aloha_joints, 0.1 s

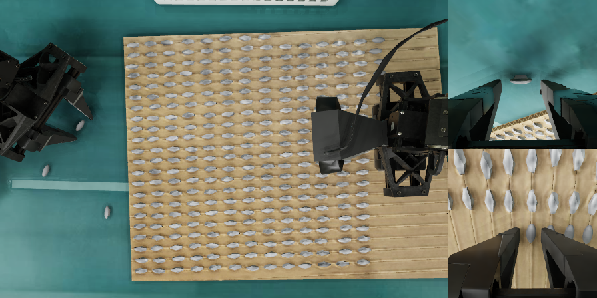R joints -8 2 43 -1 45 -11, 46 -193 19, 1 -1 -100, 100 6 1, 12. L joints 36 -9 63 -38 34 -79, 67 246 18, -20 -32 -93, 83 -56 1, 29. Camera -5 10 686, 5 3 -100, 1 -100 -3
[0.621, -0.159, 1.093, -0.667, 0.594, -1.371, 0.51, -0.148, 0.039, 0.751, -0.022, 0.785, -0.200, 0.21]

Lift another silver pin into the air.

[0.617, -0.122, 1.094, -0.687, 0.581, -1.344, 0.50, -0.148, 0.039, 0.751, -0.022, 0.785, -0.200, 0.20]
